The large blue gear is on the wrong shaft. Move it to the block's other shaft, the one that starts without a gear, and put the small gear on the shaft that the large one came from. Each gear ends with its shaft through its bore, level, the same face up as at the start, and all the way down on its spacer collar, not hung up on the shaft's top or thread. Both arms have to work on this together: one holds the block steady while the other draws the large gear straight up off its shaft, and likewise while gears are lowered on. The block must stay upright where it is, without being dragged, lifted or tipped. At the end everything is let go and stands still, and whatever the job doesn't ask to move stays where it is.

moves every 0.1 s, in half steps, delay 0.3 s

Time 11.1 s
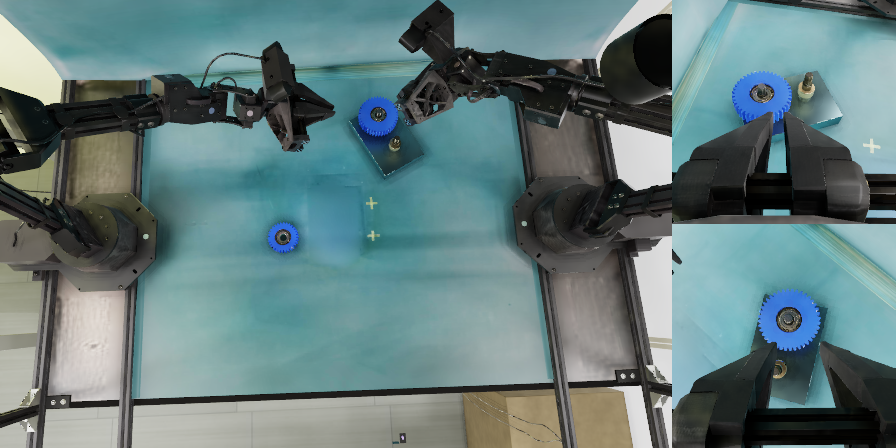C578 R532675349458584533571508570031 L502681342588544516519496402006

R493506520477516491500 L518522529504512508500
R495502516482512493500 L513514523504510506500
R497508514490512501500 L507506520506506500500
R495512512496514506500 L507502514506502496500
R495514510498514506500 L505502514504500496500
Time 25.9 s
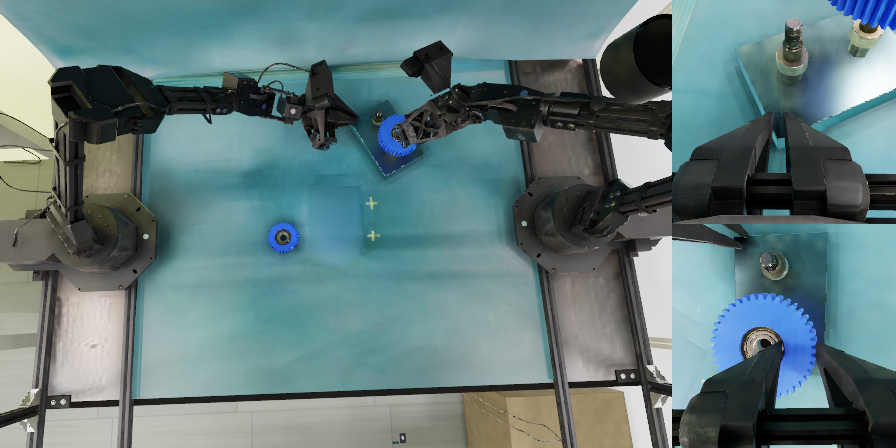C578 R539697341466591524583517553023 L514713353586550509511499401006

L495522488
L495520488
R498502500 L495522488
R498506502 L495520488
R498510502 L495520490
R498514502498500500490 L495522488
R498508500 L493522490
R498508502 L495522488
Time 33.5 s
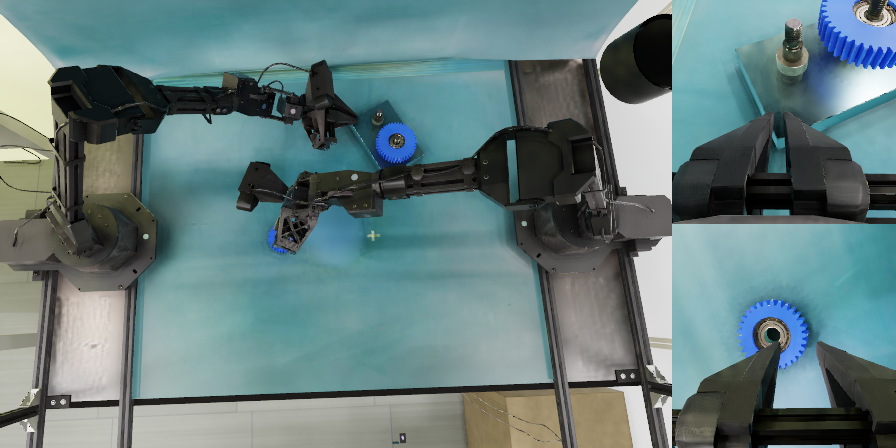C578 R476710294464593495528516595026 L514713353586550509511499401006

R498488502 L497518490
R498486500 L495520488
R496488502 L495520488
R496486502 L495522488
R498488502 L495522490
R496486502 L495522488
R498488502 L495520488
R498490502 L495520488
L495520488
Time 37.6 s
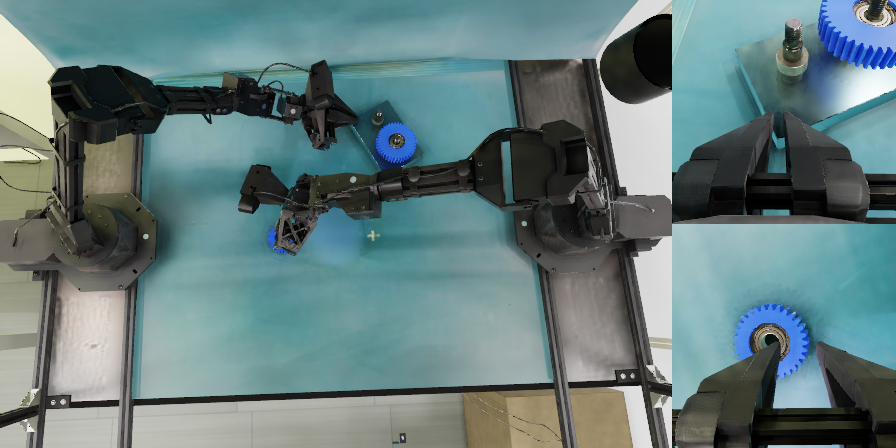C578 R476714294463593495527516595026 L514713353586550509511499401006

L495520488
R500502500 L495520490
R500504500 L495520488
R500506500 L495520488
R500510502 L495520490
R500512500 L495520490
R502514500 L495520488
R504514500500500498500 L495520488
R502510500 L495520490
R502508498 L495518488
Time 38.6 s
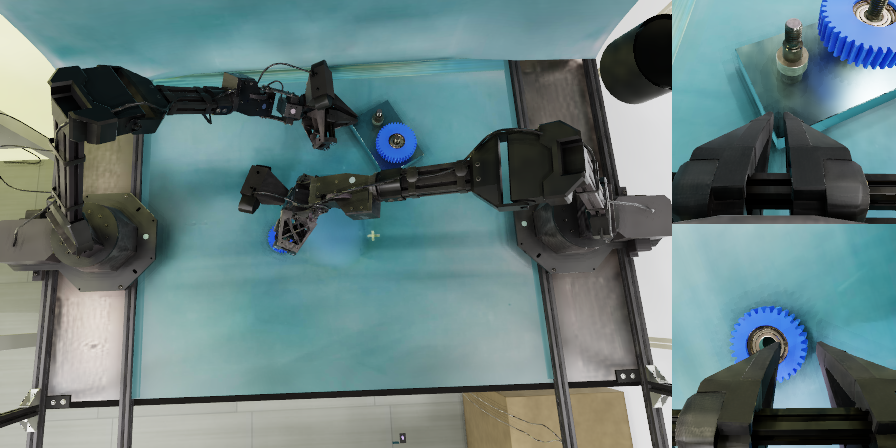C578 R475715294462592495528516595026 L514713353586550509511499401006

R502504500 L493520490
L495520490
L495522488
L495520488
L495520488
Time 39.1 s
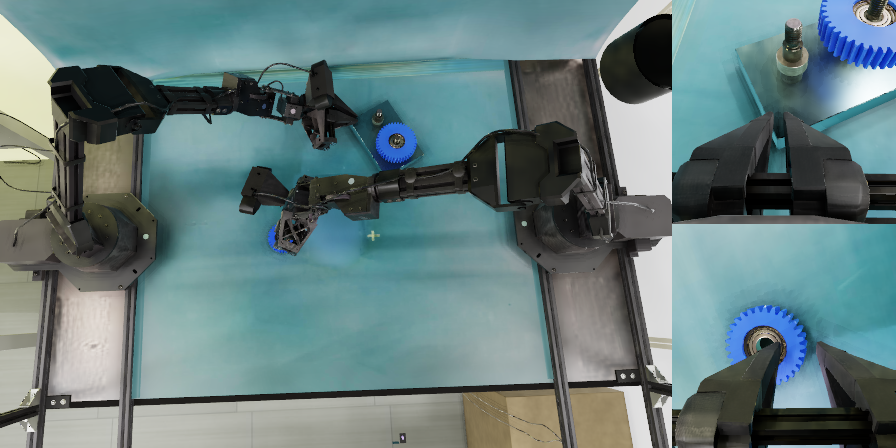C578 R476717294463593495528516595026 L514713353586550509511499401006

L495520488
L495520490
L496520492
L495522488
R502502500502500500475 L495520488
R500500500502500500475 L495522488
R500500502500500500488 L495518488
R502500504500502498488 L495518488
R502502502500502498488 L495520490
L497518490
L495520488
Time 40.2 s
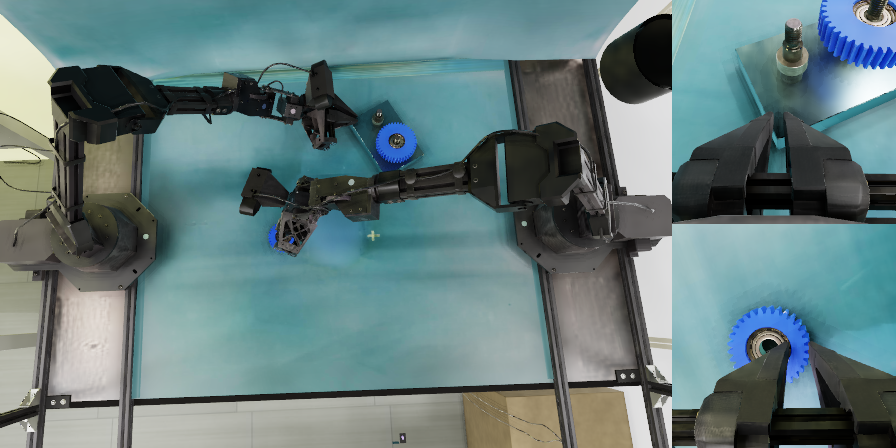C578 R476717294463593495528516595013 L514713353586550509511499401006

L495522488
L495522488
L495520488
L495520490
L495520490
L493522490
L495520490
L495522488
L495520488
L495522488
L495520488
L495520490
L495520490
L495518488
L495522488
L495520488
L495520488
L495520490
L495520488
L495520488
L495522490
L495522488
L493520490
R496476502500500504490 L495520488
R492452502500500508490 L495520490
R492434500500500508490 L493520490
R494420500500500508490 L495520488
R496394500501500510490 L495520488
R500378500501498512490 L495522488
R515368511501502512490 L495520490
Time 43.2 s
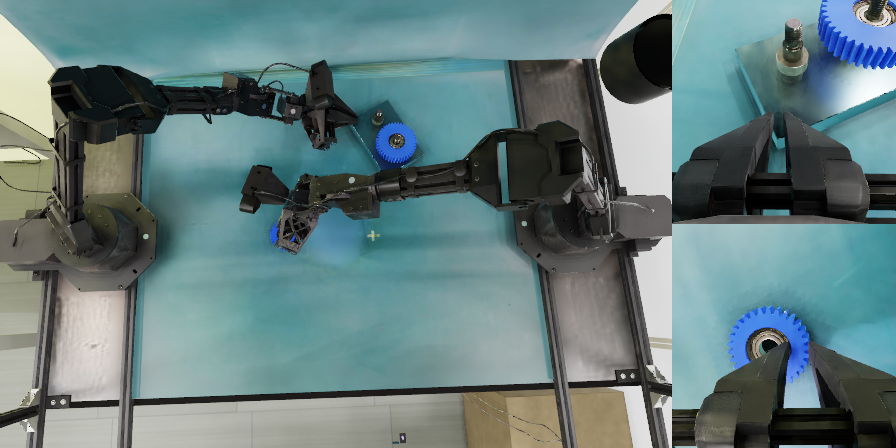C578 R477713295465594496529515595013 L514713353586550509511499401006

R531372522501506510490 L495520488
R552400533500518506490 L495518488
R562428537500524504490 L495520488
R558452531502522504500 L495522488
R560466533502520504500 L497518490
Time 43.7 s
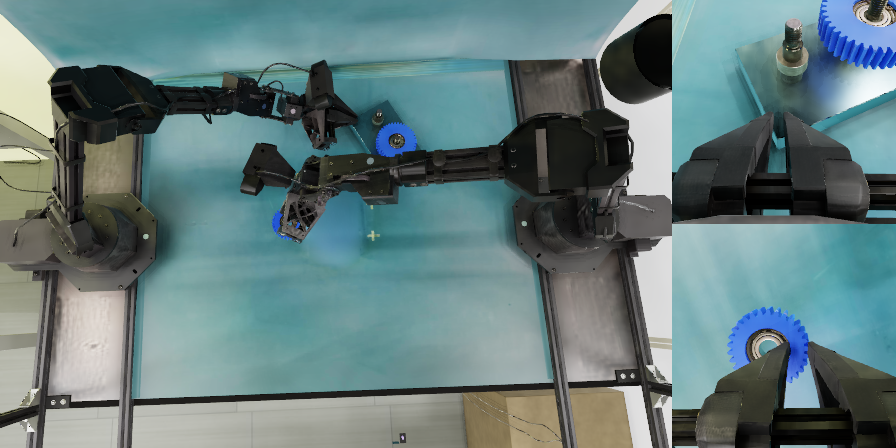C578 R482695300462593498534515593000 L514713353586550509511499401006

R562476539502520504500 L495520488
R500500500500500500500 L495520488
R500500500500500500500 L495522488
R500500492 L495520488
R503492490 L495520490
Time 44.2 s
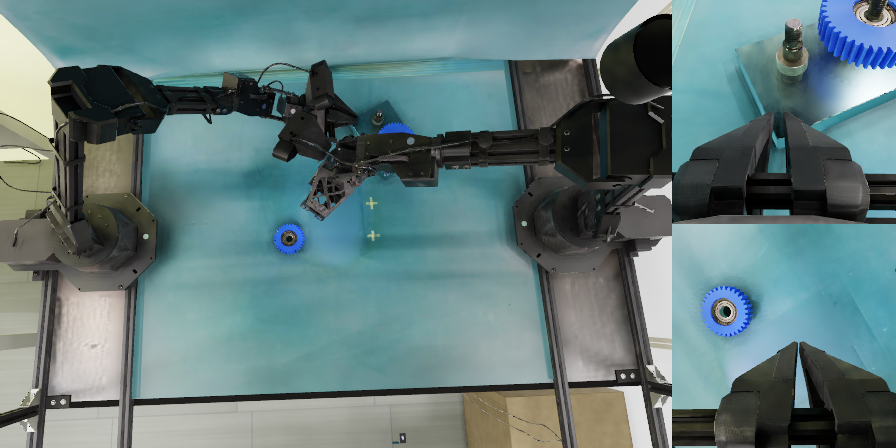C578 R494692309464593505549514586000 L514713353586550509511499401006

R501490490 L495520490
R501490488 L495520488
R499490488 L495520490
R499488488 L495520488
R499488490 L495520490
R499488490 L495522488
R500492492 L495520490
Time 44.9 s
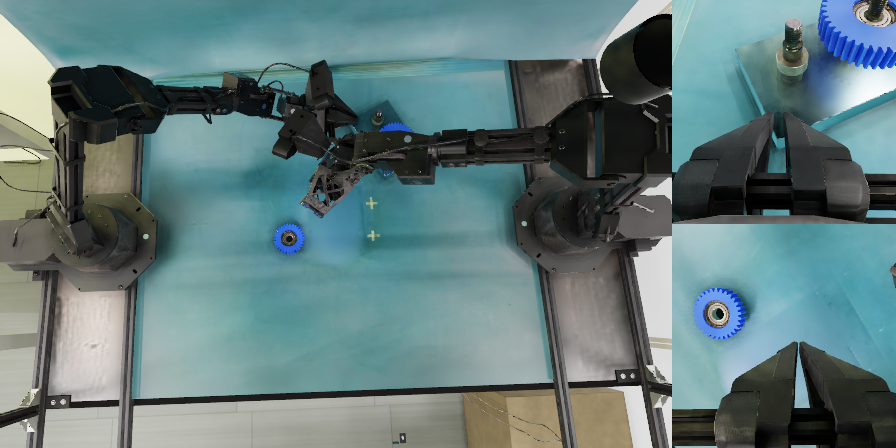C578 R494693309465594505549514586000 L514713353586550509511499401006

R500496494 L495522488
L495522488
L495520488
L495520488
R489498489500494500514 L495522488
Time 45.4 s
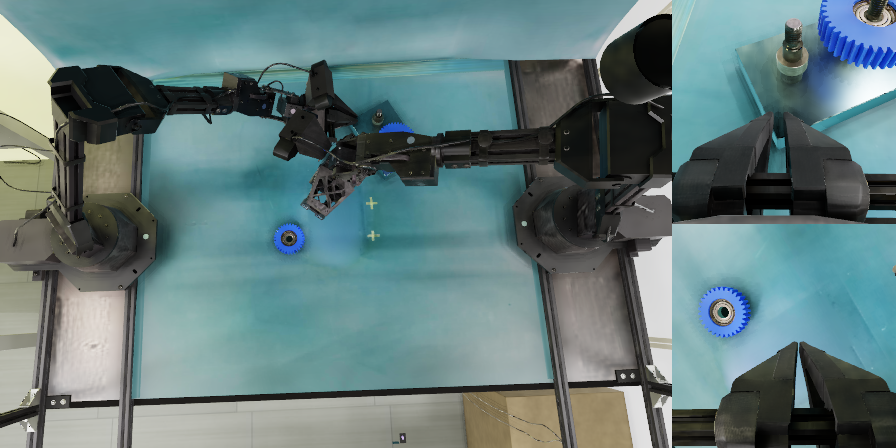C578 R494692308464593504548514587000 L514713353586550509511499401006

R479498475500488502508 L495520488
R462496458500480502512 L497518490
R449498447498474502506 L495520490
R445512441498472500515 L495520490
R443522441498470502512 L495522488
R456548456500480500507 L495522488
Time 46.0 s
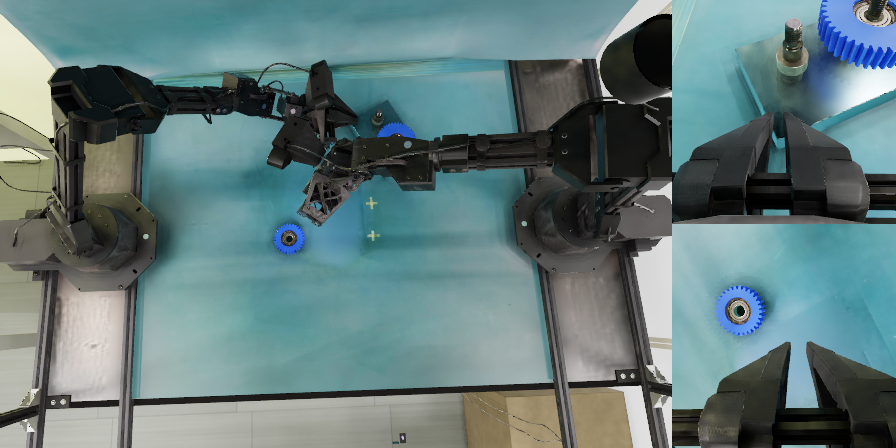C578 R488690300462592500537516592017 L514713353586550509511499401006

R468558474500492500500 L495520488
R479560485 L495520488
R484552495 L495522488
R488546497 L495520488
R492542496 L495520488
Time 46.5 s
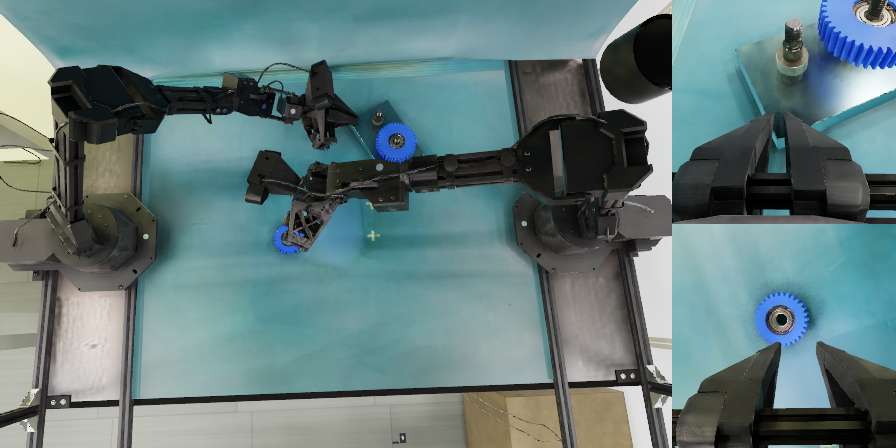C578 R481697293461592495527516595026 L514713353586550509511499401006

R496538498 L495522488
R498536496 L495518488
R500534500 L495520490
R502536498 L495520490
R502536498 L495520490
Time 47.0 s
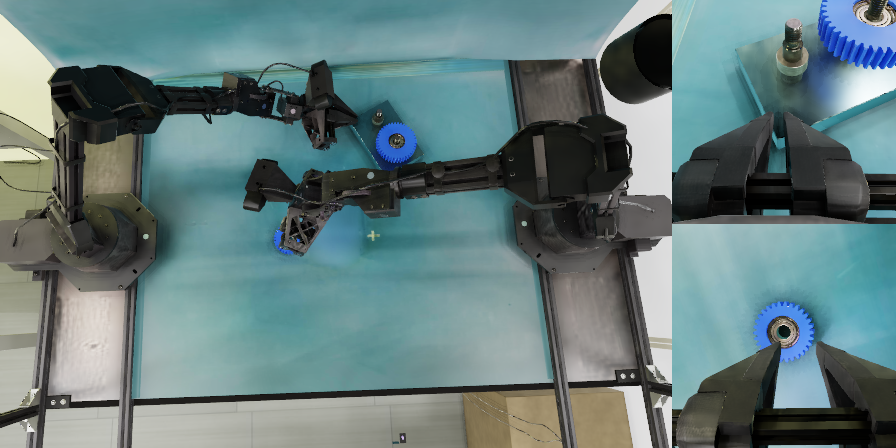C578 R479702292460591496526516595026 L514713353586550509511499401006

R502536498 L495522488
R504530498 L495518490
R504524500 L495522488
R504520500 L495520490
R504520500 L495520488
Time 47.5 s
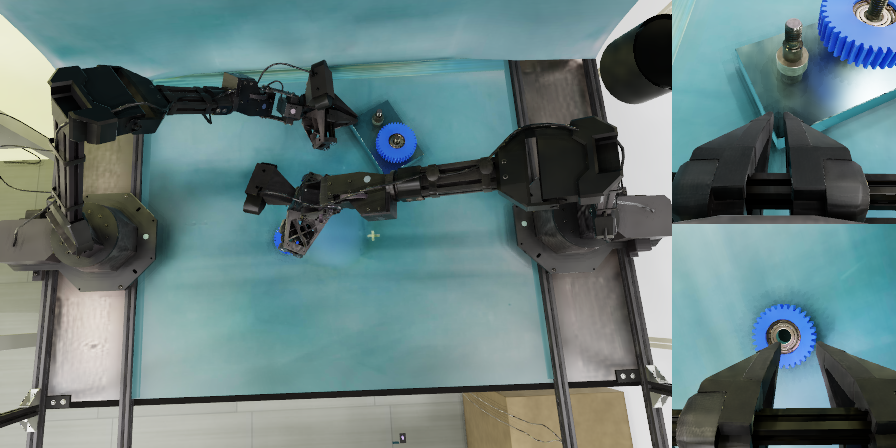C578 R479705292460591496526516595026 L514713353586550509511499401006

R504520500 L495520490
R502514502 L495518488
R502510500 L495520488
L495520490
L495520490
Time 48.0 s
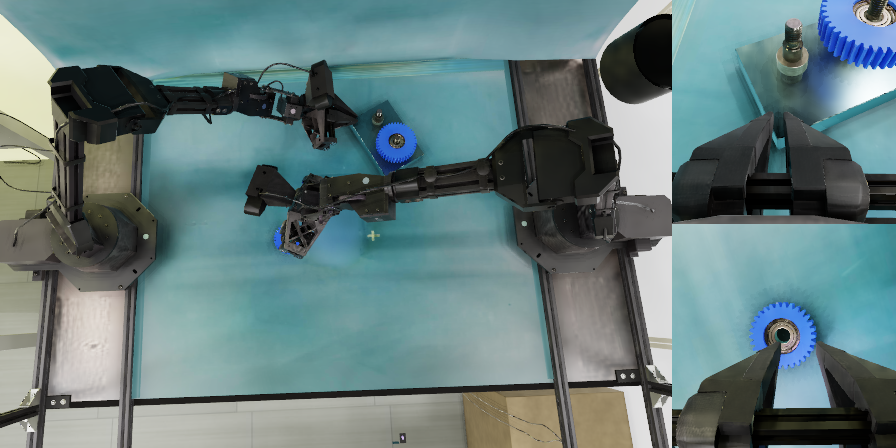C578 R479707292461592496527516595026 L514713353586550509511499401006

L495520490
R498508504 L495522488
R498514508 L495518488
R499512510 L495520488
R501514510 L495520488
R501514510 L495520490
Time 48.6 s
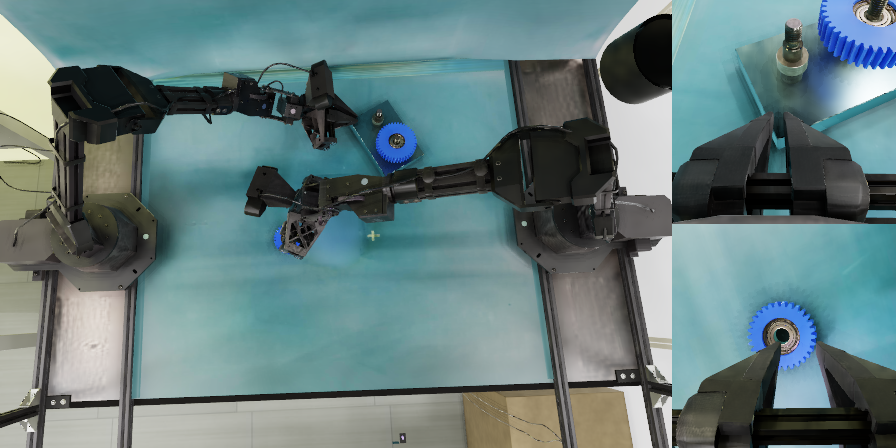C578 R479709291461592495527516595026 L514713353586550509511499401006

R501518512 L495520490
R501516512 L495522488
R501516512 L493522490
R501516514 L495522488
R501512512 L495520488
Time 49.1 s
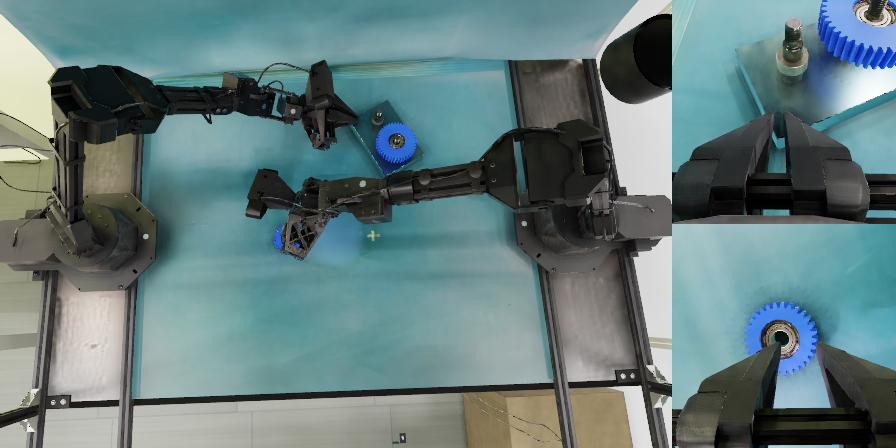C578 R479712291461592495526516595026 L514713353586550509511499401006

R501506512 L495520490
R503502512 L495518488
R501500514 L495520488
R501500514 L495522488
R501500514 L495520490
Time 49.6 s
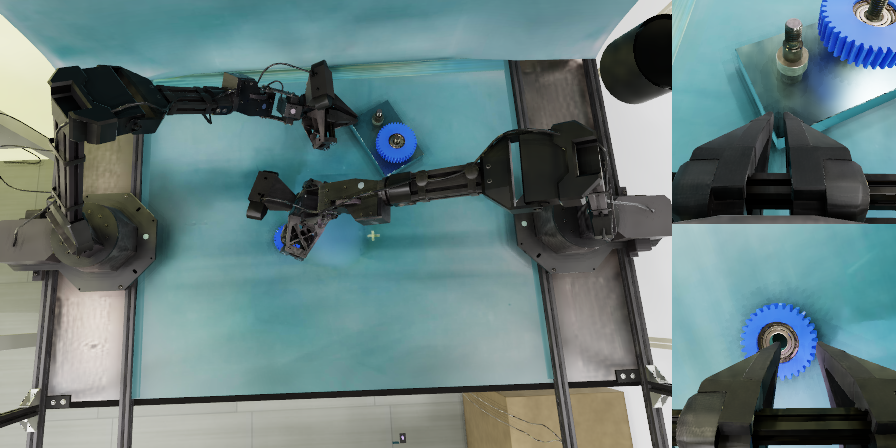C578 R479714291461592495526516595026 L514713353586550509511499401006

R501500512 L495520488
R500500504 L493520490
L495522488
L495520488
L495520490
L495522488
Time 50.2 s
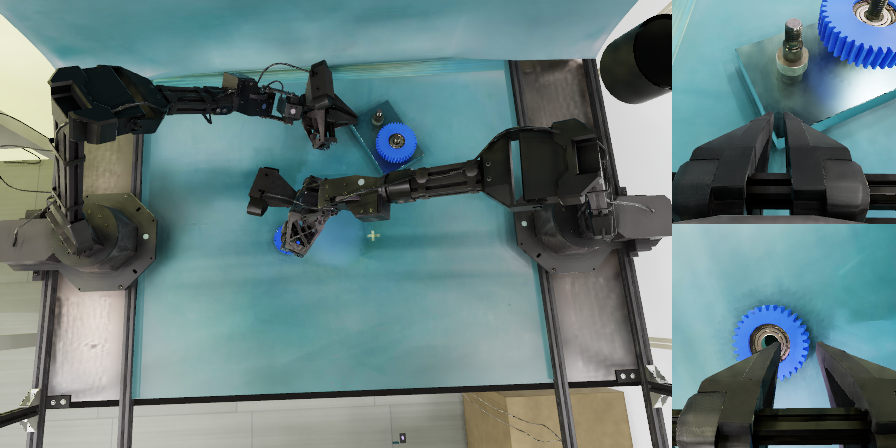C578 R479714293461592495527516595026 L514713353586550509511499401006

L495520490
L495520488
L495522488
L495520488
L495520488
L495520490
L495520488
L495518488
L495522488
L495520488
L497518490
L495522490
L495518490
R500504502 L495520488
R500506504 L495522488
R500512502 L495520490
R500514504502502498500 L495518488
R502518504 L495522488
R502514502 L495520488
R500508500 L495518490
R500504500 L495520490
R498502498 L495520488
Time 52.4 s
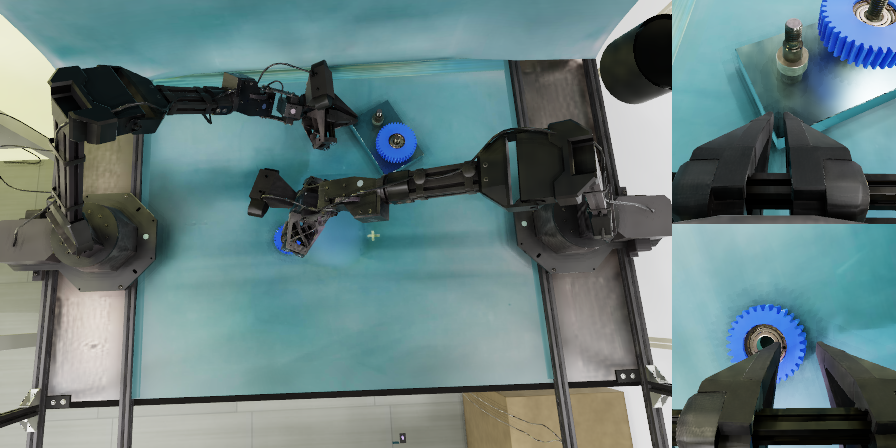C578 R479716294462593496527515595026 L514713353586550509511499401006

R500504500 L495522488
L495522488
L495520488
L495520488
L497518490
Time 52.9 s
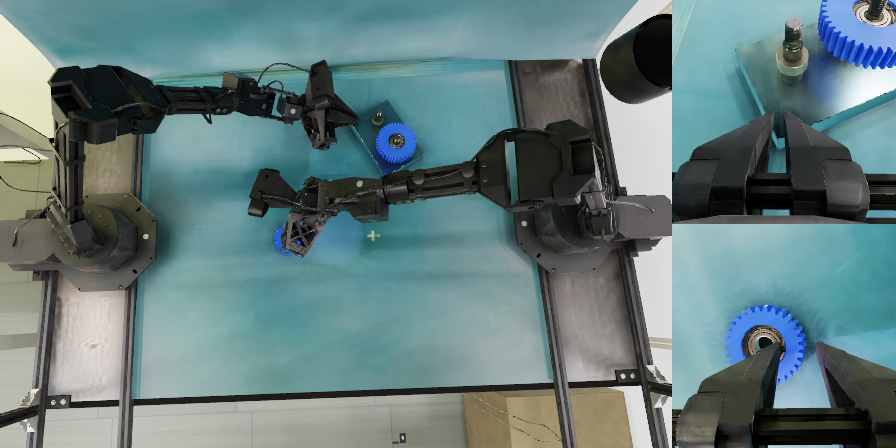C578 R479717294462592496527515595026 L514713353586550509511499401006

L495520488
L495518490
L495518488
L495520490
L495520490
L495522488
L495520488
L495520488
R500502500 L495522488
R500502500 L495520488
R500502500500500500475 L495520488
R498502500500500500475 L495520488
R500502504500500500487 L495520490
R500500506500500500487 L495520488
R500502506500500500487 L495522488
R500502506 L495520488
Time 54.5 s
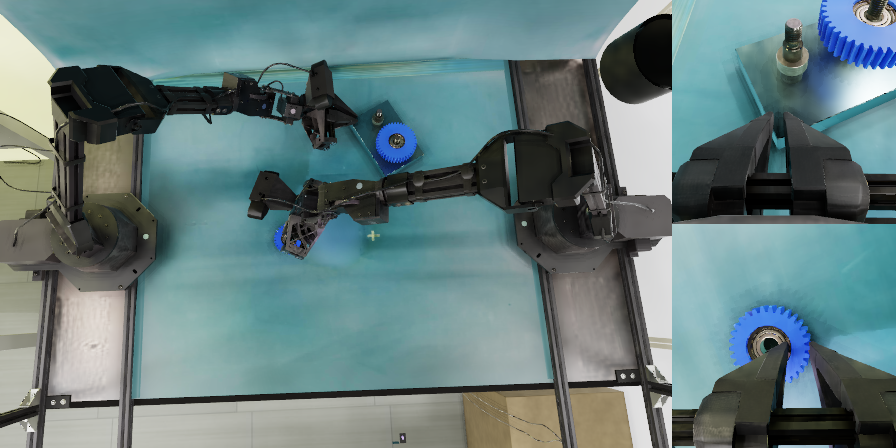C578 R479717293462592496527515595014 L514713353586550509511499401006

R500502506 L495522488
R500502506 L495520490
R502504504 L495520490
R502502504 L495520490
R500500504 L497520490
R500502504 L495520488
R502502504 L495518488
L495518490
L495520488
L495520490
R500500504 L495520490
L493520490
R500500504 L495520488
R500500504 L493522490
L495522488
L495520488
R500500504 L495520490
L495520490
R500500504 L495520488
R502504504 L493520490
L495522488
L495520490
R500500504 L497520488
L495520490
R496484502500500502490 L495520488
R492468502500500506490 L495520488
R494464502 L495518490
R494460504 L495522490
R496468504 L495520488
R496474496500500504490 L495520488
R497480490500498502490 L495518490
R497480488 L495520490
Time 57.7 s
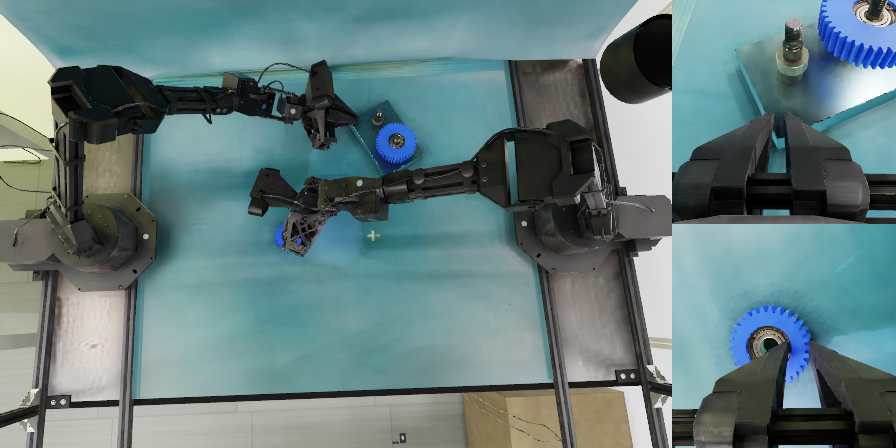C578 R479717295462593496528515595014 L514713353586550509511499401006

R497478488 L495520488
R497478488 L495518490
R495478488 L495522488
R495478490 L495520490
R495478488 L495520488
R495480488 L495520490
R493480488 L495520488
R494484492 L495520490
R496490492 L495520488
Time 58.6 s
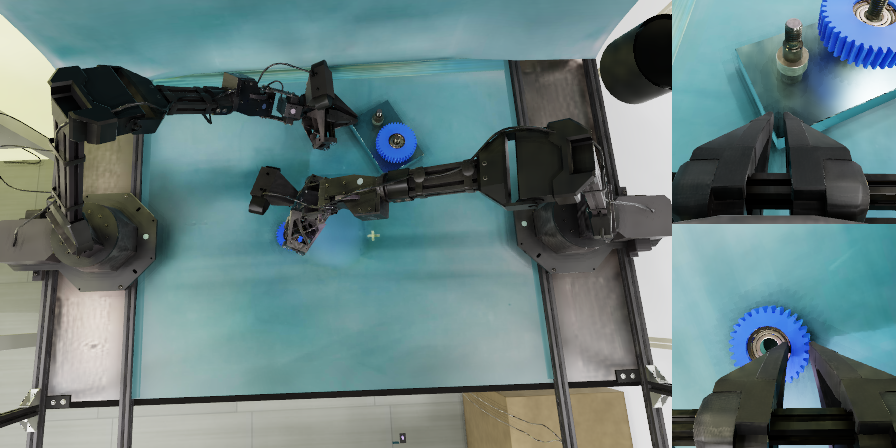C578 R480716295463593496528515595014 L514713353586550509511499401006

R498494494 L495520490
R498494494 L495522488
R498498496 L495520488
L493520490
L495520488
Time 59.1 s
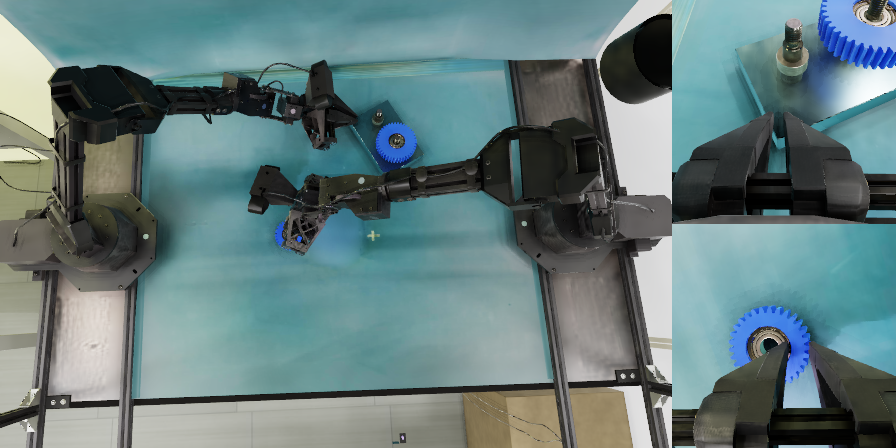C578 R479714294462592496527515595014 L514713353586550509511499401006

L495520490
L495520490
L495520488
L495520488
L495520488
L495520490
L495520490
L493520490
L495518488
L495520490
L497518490
R496476502500500504490 L495520488
R492454500500500508490 L495522488
R494438500500500508490 L495520490
R500436502 L495520488
R512426507 L495520490
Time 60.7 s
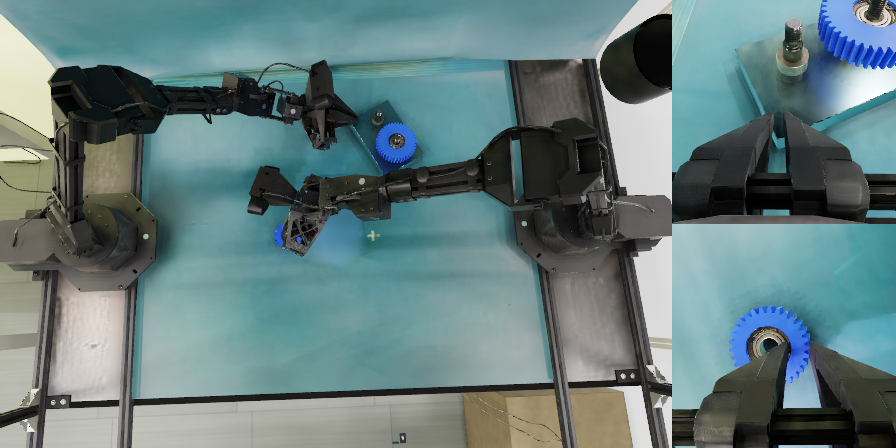C578 R478710294459591496527516595014 L514713353586550509511499401006

R521420515 L495520488
R544420532500510500490 L495518488
R565430550500522498490 L495520490
R576462564500528496490 L495518490
R578488564500530496490 L495518490
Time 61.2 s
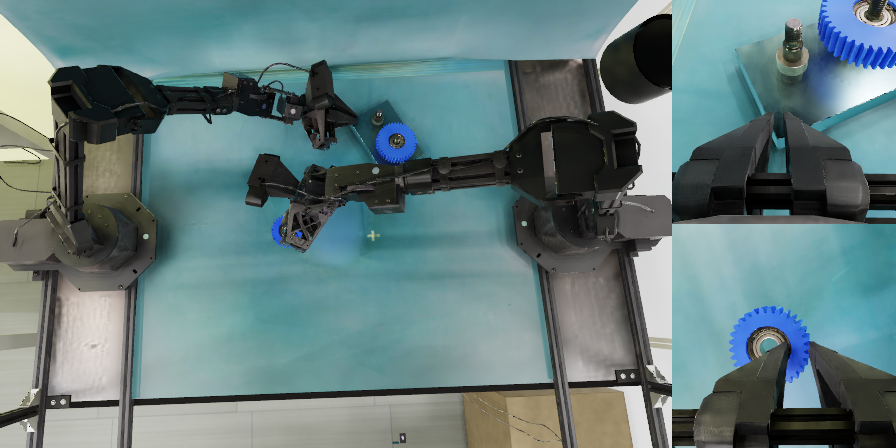C578 R481695294457590496526517595014 L514713353586550509511499401006

R575504560500528496490 L495520488
R573510560500526496490 L495518488
R572516562500526496490 L495520488
R570520564500526496490 L495522488
R568522566500524496490 L497518490
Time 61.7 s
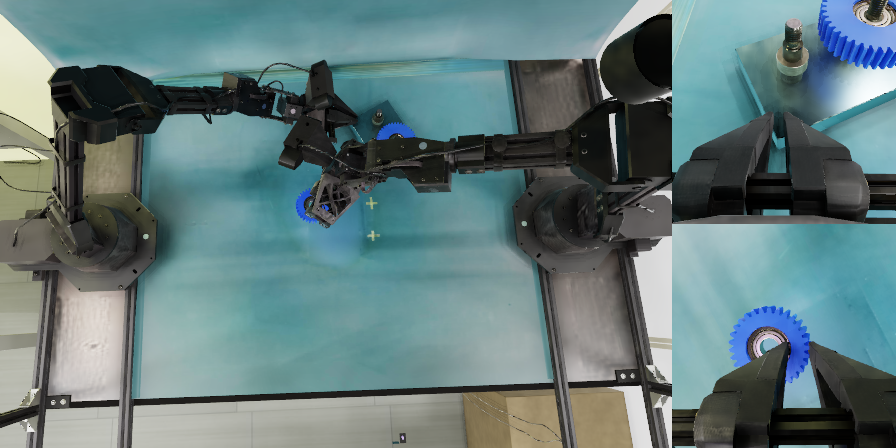C578 R496688305457590504545518588014 L514713353586550509511499401006

R566524570500524496490 L495520488
R564524571500526494490 L495522490
R560524575500526494490 L495520490
R556524577500526494490 L495518488
R554526575500526494490 L495520488
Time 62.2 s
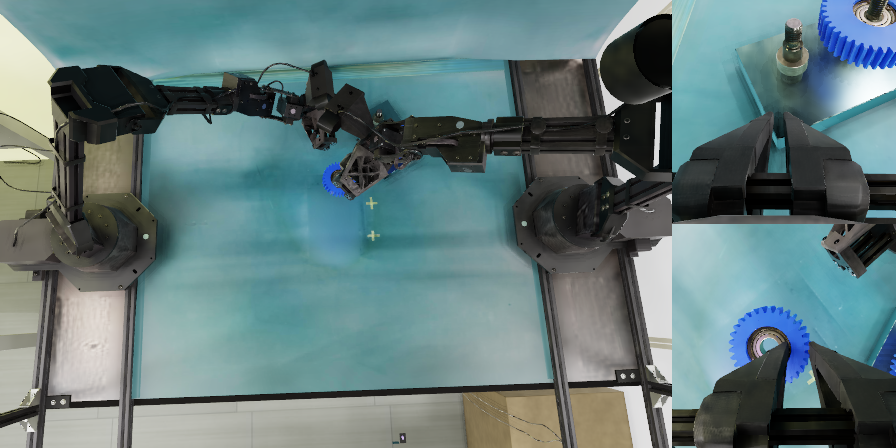C578 R509688319458590511560518578014 L514713353586550509511499401006

R550526577500526494490 L495520490
R548526579498526494490 L495520490
R546526580498524494490 L495520488
R546526580498524494490 L495520490
R542528574498522494490 L495518488
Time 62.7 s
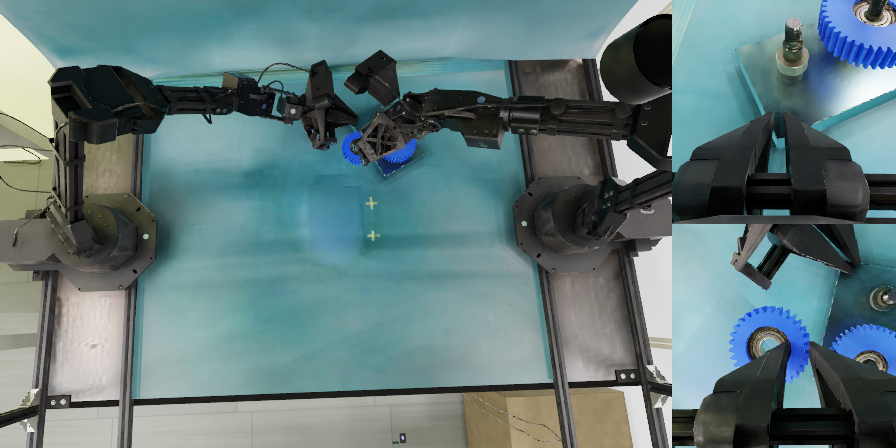C578 R518689334461590519573518566014 L514713353586550509511499401006

R537528560498520494490 L495520490
R531530550498516494490 L495518488
R528532540496514494490 L495518488
R524534535496512492490 L495520488
R520532529496510492490 L497518490
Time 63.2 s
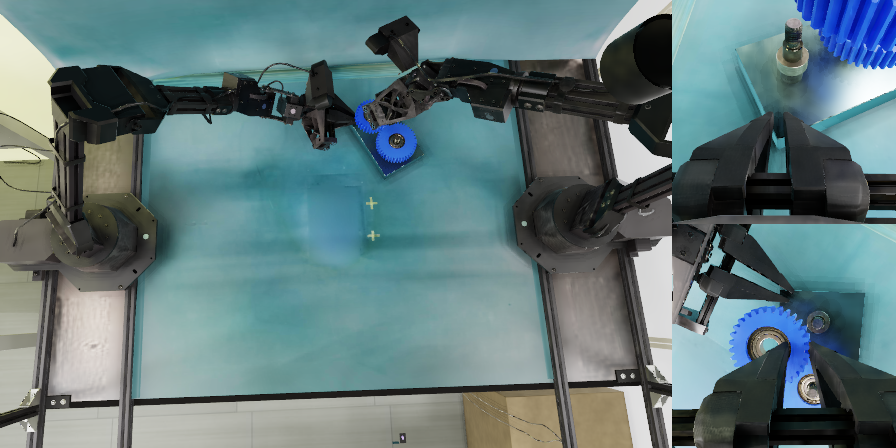C578 R525689350463589525582519554014 L514713353586550509511499401006

R517536519496506492490 L497518490
R515538517496506494490 L495520488
R513542515498506494490 L495520488
R515546509496504492490 L495520490
R518548503496502492490 L495520488
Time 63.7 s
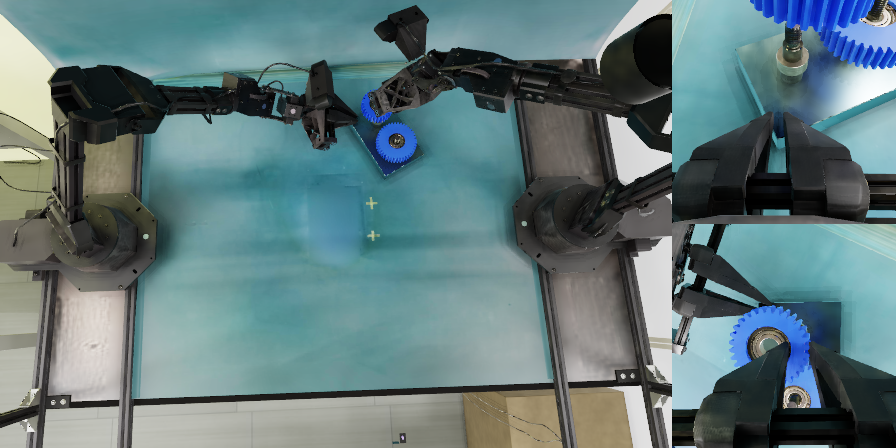C578 R527690354464590526584519550014 L514713353586550509511499401006

R520550499495502490490 L495518488
R520544501495502490490 L495522488
R518540501496502492490 L495522488
R516538499496502492490 L495520490
R516536501496502492490 L495518488
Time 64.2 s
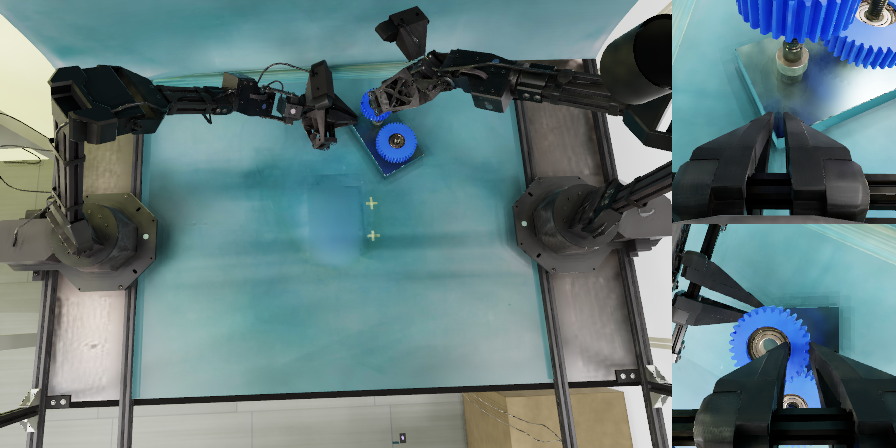C578 R527692355464589527585519550014 L514713353586550509511499401006

R516534503496502492490 L495520490
R516536501495502490490 L495520488
R512524501498502494490 L495522490
R508516500 L495520490
R504510500 L495518488
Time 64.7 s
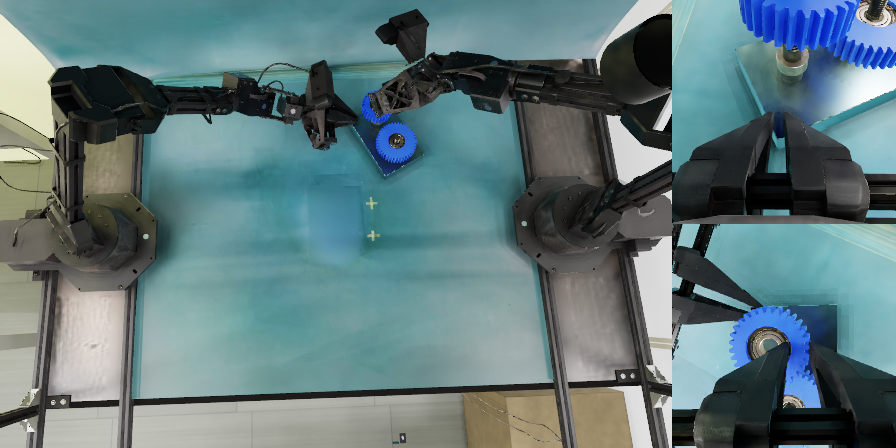C578 R528695355466590527585518549014 L514713353586550509511499401006

R502504500 L495522488
L495520488
L493520490
L495518488
R502502502 L495520488
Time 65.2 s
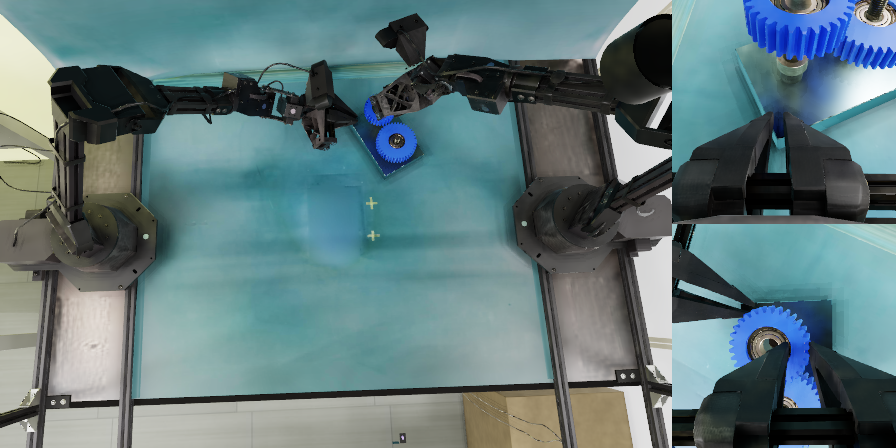C578 R529697355467591526586517549014 L514713353586550509511499401006

R500504500500500498490 L495520488
R500510500 L495520488
R500514500498500496490 L497518490
R498512500 L495520488
R498512500 L495520488
R496510502 L495520488
R496512500500500498490 L495522488
R498514500 L495520490
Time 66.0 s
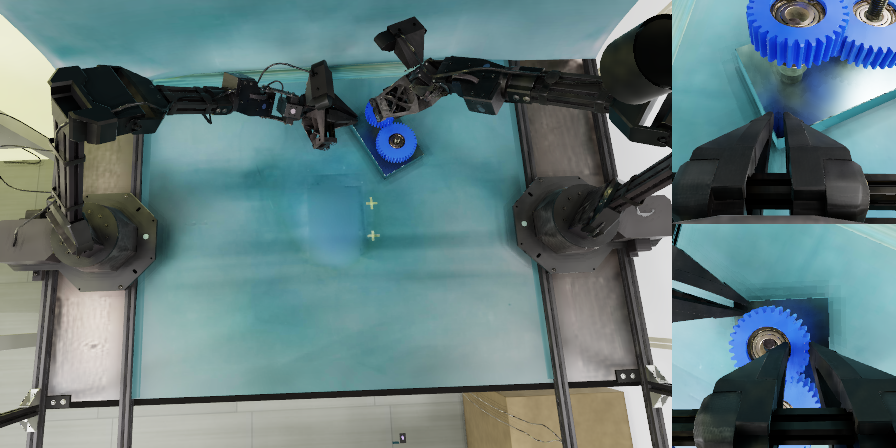C578 R529700355469592525586515548014 L514713353586550509511499401006

R496514496498500498490 L493522490
R494508494496498500490 L495520488
R496506498500498500490 L495520488
R498506504502498498490 L495520488
R496508496 L495520488
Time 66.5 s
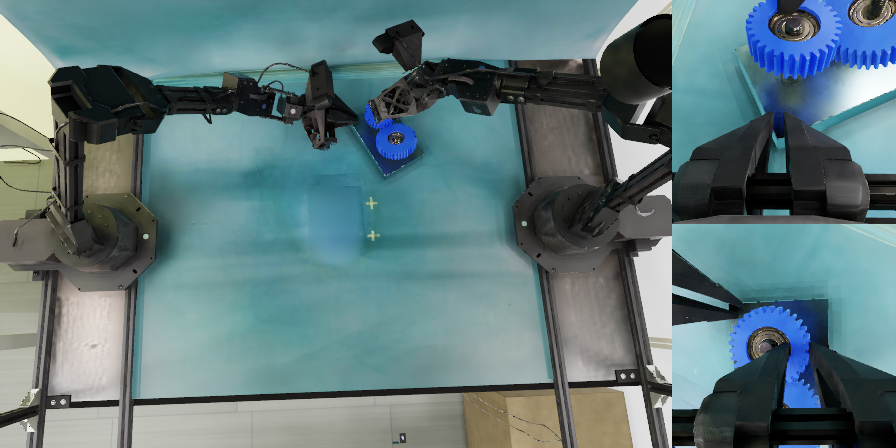C578 R529702355470592525587515547014 L514713353586550509511499401006

R493508490498496500490 L495518490
R500500500500500500490 L495520488
R500500500 L495520488
L495518490
R500502496 L495520490
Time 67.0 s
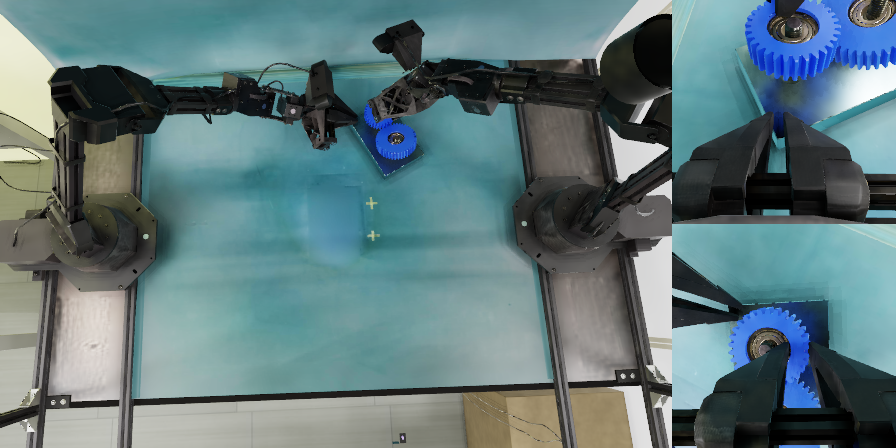C578 R529703355470592525587516547013 L514713353586550509511499401006

R500502496 L495520490
R500500492498496500490 L495520488
R497500490 L495520488
R504500496500498498490 L495520488
R506500502502500496490 L497520490
